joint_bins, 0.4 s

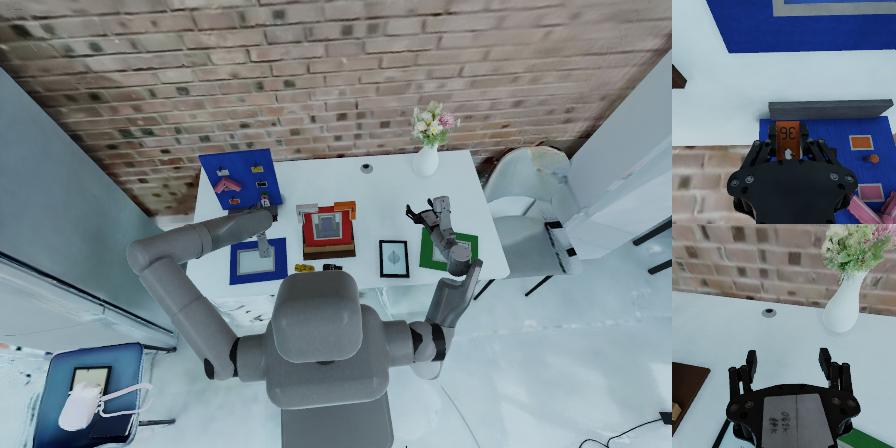R joints -5 14 32 -124 3 49 44, 465 -343 220, 94 21 -28, 22 -98 1, 70. L joints -109 36 135 -96 33 -10 -40, 537 198 77, 51 1 -86, -3 100 -1, 25. Camera -121 -28 1220, 47 -2 -88, -7 -100 -1

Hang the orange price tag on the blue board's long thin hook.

128 128 128 128 128 128 128 255 136 134 117 129 135 123 122 0
